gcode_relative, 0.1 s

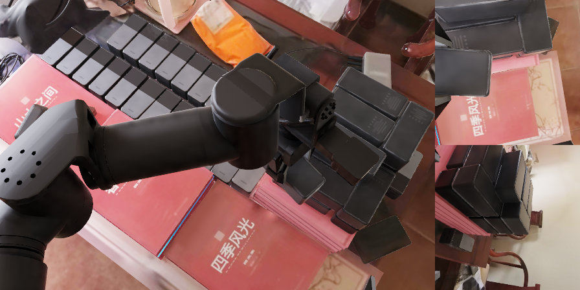R 355 -231 240, 95 12 -28, 12 -99 0, 107. L 481 -5 296, -11 -13 -99, -85 53 2, 55. Camera 207 55 994, 37 10 -92, 25 -97 0

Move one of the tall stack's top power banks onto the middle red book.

T2 G91 G1 X-0.4 Y26.4 Z-6.5 A-0.2 B0.4 C0.5 S13.9
